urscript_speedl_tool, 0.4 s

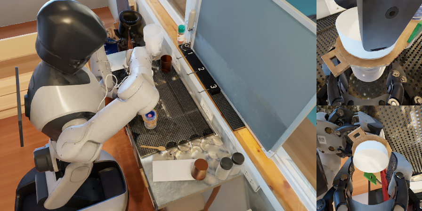R -79 970 826, 1 100 0, 98 -1 -20, 59. L -73 1039 823, 90 12 -41, -41 0 -91, 62. Camera 1082, 0 78 62, 100 0 0

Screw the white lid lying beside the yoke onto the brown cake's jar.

speedl(in_tool([0.000, 0.001, 0.000, -0.01, 0.00, 0.34]), a=5) # right
rq_move(214) # right
speedl(in_tool([0.000, 0.000, 0.000, 0.00, 0.00, 0.00]), a=5) # left
rq_move(207) # left
